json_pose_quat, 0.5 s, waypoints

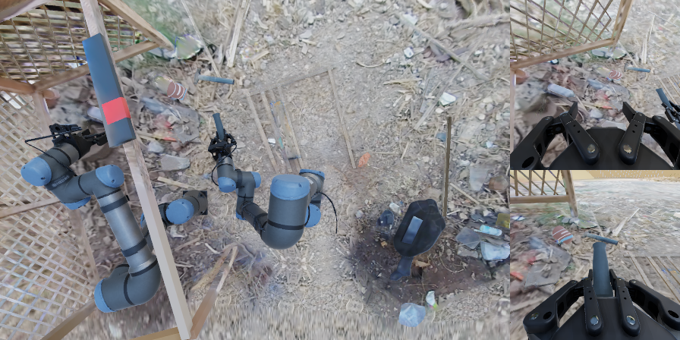R 383 115 134, 79 23 -57, 28 -96 0, 35. L 376 530 431, 48 1 -88, 0 -100 -1, 88. Camera 301 -201 1341, -8 12 -99, 0 -99 -12
{"right": {"position": [0.383, 0.115, 0.134], "rotation": [0.063, -0.878, -0.125, -0.458], "gripper": 0.035}, "left": {"position": [0.376, 0.530, 0.431], "rotation": [0.004, -0.969, 0.000, -0.247], "gripper": 0.088}}

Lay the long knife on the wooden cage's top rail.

{"right": {"position": [0.327, 0.108, 0.332], "rotation": [0.065, -0.878, -0.118, -0.458], "gripper": 0.000}}
